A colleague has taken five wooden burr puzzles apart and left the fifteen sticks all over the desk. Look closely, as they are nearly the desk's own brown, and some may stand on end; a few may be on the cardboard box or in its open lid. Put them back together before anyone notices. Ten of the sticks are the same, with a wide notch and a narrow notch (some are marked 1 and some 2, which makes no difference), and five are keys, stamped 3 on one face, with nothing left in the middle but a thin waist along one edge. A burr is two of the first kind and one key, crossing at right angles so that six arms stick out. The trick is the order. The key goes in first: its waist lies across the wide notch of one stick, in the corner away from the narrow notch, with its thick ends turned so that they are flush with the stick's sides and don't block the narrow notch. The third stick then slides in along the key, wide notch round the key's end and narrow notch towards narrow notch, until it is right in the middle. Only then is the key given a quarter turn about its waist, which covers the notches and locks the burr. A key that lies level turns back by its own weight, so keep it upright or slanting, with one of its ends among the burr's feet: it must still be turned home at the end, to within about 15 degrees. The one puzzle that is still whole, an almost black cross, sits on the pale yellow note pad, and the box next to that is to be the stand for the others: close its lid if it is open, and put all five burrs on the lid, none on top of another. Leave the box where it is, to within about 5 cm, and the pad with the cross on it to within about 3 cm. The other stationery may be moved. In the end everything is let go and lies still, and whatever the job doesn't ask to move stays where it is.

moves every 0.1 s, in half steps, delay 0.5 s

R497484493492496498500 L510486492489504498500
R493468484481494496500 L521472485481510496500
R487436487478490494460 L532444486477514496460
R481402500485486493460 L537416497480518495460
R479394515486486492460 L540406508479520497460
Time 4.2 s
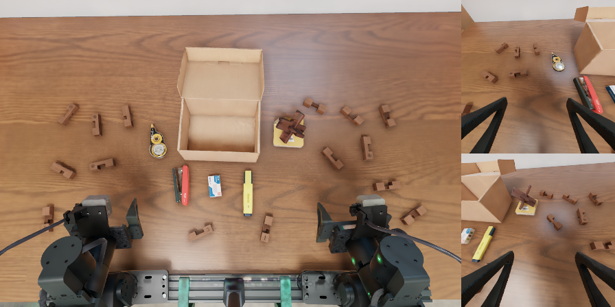C576 R561650265491560579600504508092 L436650266493558581600505505091

R478394524485486491478 L542404516476520497478
R471396536483484490489 L552404526475522499490
R468398546486484489500 L556404536475522499500
R464398556493486491500 L556402550485520498500
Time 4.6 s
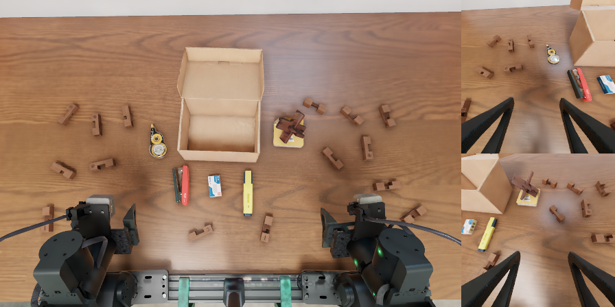C576 R559646262488573568599504513053 L441645263501570572600503496052

R466396561501488494500 L554398561494518499500
R478422545507492497500 L538428542501510498500
R489450526508496498500 L522458522504506498500
R497472510508498498500 L506480506
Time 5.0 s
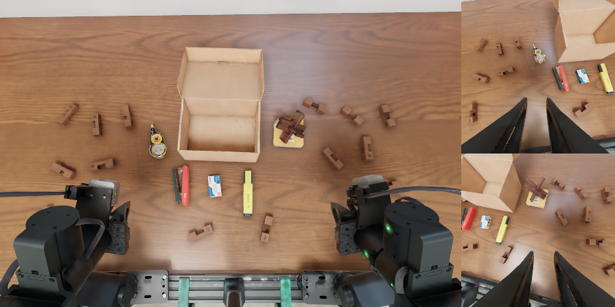C576 R554632266486583554598502521031 L449631265509582557598502482030

R498470508510498499500 L504480505
R499470509510498499500 L504480505507500497500
R499470509510498499500 L504480505507500497500
R499476506507498500500 L504484505
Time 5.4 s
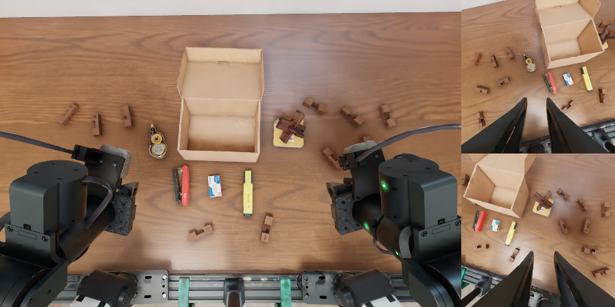C576 R550624272486586549597501526031 L455621272512584552597501475030

R500486504 L503488502
R499494502 L502494501
R500496500
hold
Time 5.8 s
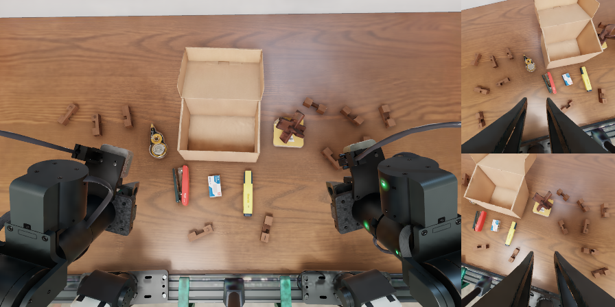C576 R550622273486585551597500526031 L455620272513584553597501475030

hold
hold
hold
hold
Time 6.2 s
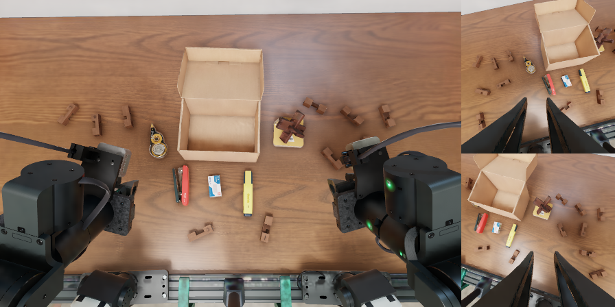C576 R550620273486584552596500527031 L455619273513583554597501475030

R496498519504508500500 L520484510492508490500
R493498535506514501500 L541470518485516482500
R488500547506518501500 L550458537483520478470
R488504547503518502500 L549460546482520475470
R491506534502516501500 L537468539486516480491
R490506532503516502500 L537470543489516479500
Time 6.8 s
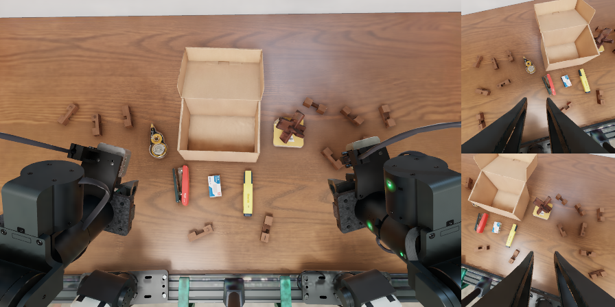C576 R550620274486584553596499527031 L456618273514583554597500475030

R486502536505516503500 L536468549489516479500
R485506537503516502500 L535466558490514478500
R485510537503516502500 L532476563487514476500
R482510538503516502500 L530478570488514474500
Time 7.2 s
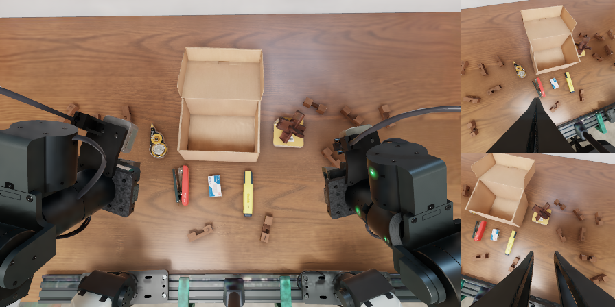C576 R547621280489583555598498522031 L463611281527585544594486469000

R480510537503514502500 L530480574489516472500
R488506528503512502500 L522490548491514480500
R486506527505512503500 L518496548492512479500
R481508531505514503500 L515496560491512476500
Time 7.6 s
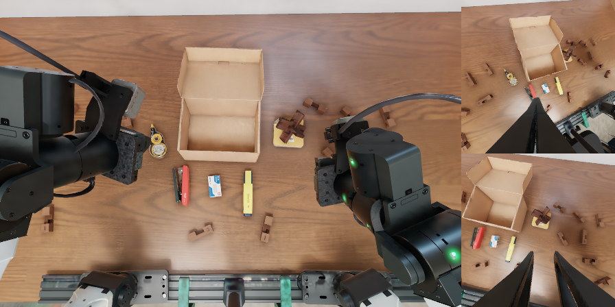C576 R544622285492582557598498517031 L468605290539584538590474465000

R477514535505514503500 L515500579490512470500
R485512526503512502500 L513508557490510478500
R485510526503512502500 L509514552491510476500
R481512528505514503500 L506512560492510474500
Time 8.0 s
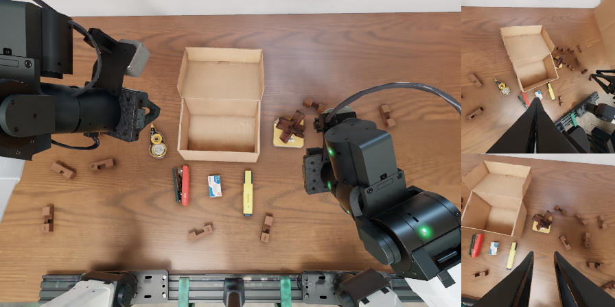C576 R541623289494581558599498514031 L472603301549581531585463463000

R473516533505514503500 L502518578492508470500
R483514525503512502500 L501524557491508476500
R483514525505512503500 L498530550491506476500
R479514527507514504500 L495530555493506473500
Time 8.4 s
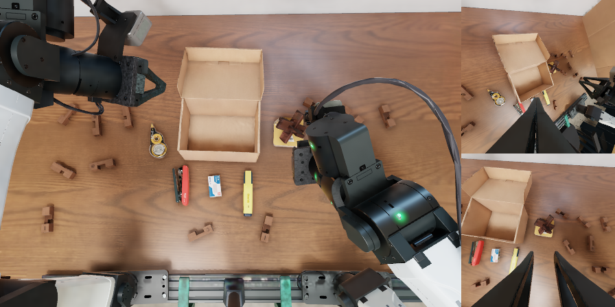C576 R538625293496580559599498510031 L473603312559577526579451463000

R473520530505514503500 L491538569492506467500
R482518522503512502500 L491538550492506474500
R482516522505512503500 L489546545490504473500
R477516523507512504500 L487544546493504473500
